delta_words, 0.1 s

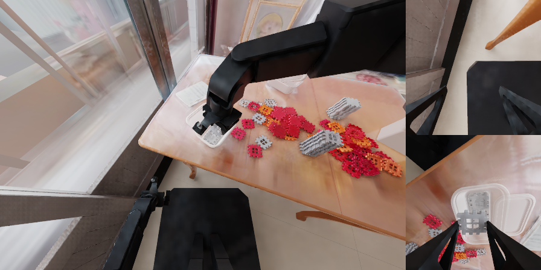R 57 339 228, 2 100 -1, -70 2 71, 52. L -241 716 33, 0 95 30, 100 0 -1, 99. Base. Camera 422, 0 86 50, 100 0 0

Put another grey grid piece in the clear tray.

R left 12 down 15 away 2 tipaway 1 ccw 6 tipleft 1 close 7 B500500500
